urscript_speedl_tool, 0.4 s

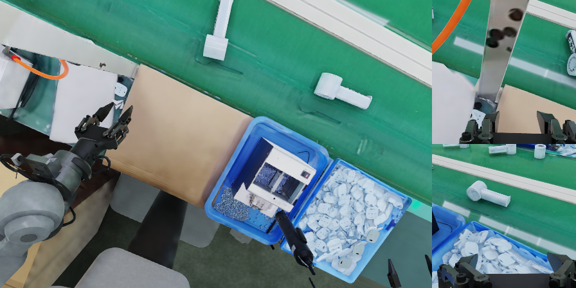R 468 569 -382, -9 58 81, 99 1 10, 89. L -218 633 -23, 28 75 60, 96 -23 -16, 51. Camera 760, 1 98 -17, 100 -1 0

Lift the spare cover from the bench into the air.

speedl(in_tool([0.000, 0.000, 0.000, 0.00, 0.00, 0.00]), a=5) # right
rq_move(0) # right
speedl(in_tool([-0.020, -0.016, 0.068, 0.30, -0.42, -0.43]), a=5) # left
rq_move(112) # left
